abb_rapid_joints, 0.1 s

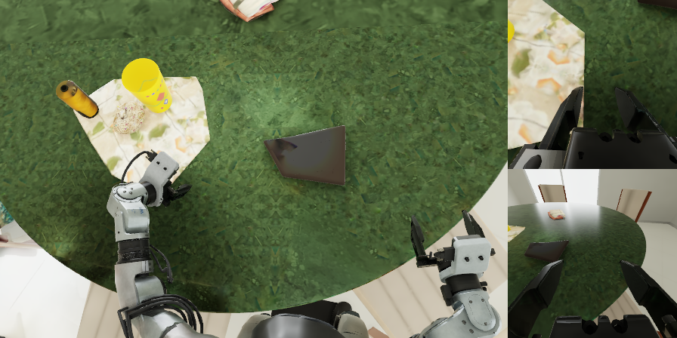R joints -27 -8 -32 -50 -24 72 67, 308 -204 160, 93 27 -26, 27 -96 -2, 82. L joints -38 62 1 30 -8 37 -65, 326 329 36, 53 -31 -79, -50 -87 1, 46. Camera 145 24 866, 27 16 -95, 19 -97 -11
T_ROB_R: MoveAbsJ [-27.1,-7.5,-31.8,-49.7,-24.2,72.0,66.9], vmax, fine, tool0;
T_ROB_R: g_MoveTo 81.8;
T_ROB_L: MoveAbsJ [-38.4,61.9,1.2,30.4,-7.9,37.4,-65.0], vmax, fine, tool0;
T_ROB_L: g_MoveTo 46.1;

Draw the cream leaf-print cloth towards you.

T_ROB_L: MoveAbsJ [-38.0,63.1,1.8,33.4,-7.8,35.4,-65.8], vmax, fine, tool0;
T_ROB_L: g_MoveTo 45.1;
